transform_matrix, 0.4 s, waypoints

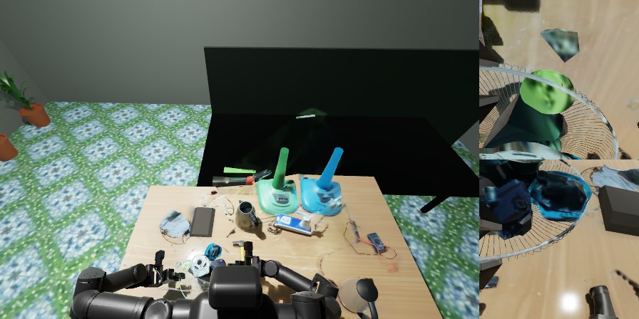R 289 40 98, 19 64 -75, 16 -77 -62, 31. L 218 327 100, 15 -58 -80, 19 -78 60, 28. Camera -55 -24 1432, 66 3 -75, 4 -100 0
right matrix: 0.970 0.155 0.189 0.289 0.000 -0.772 0.636 0.040 0.244 -0.617 -0.748 0.098; gripper: 0.031
left matrix: 0.970 0.189 0.152 0.218 0.243 -0.780 -0.577 0.327 0.009 0.596 -0.803 0.100; gripper: 0.028

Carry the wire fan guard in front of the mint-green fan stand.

right matrix: 0.973 0.156 0.171 0.302 0.005 -0.753 0.658 -0.101 0.231 -0.640 -0.733 0.103; gripper: 0.026
left matrix: 0.972 0.184 0.143 0.236 0.233 -0.767 -0.598 0.166 0.000 0.615 -0.789 0.106; gripper: 0.024
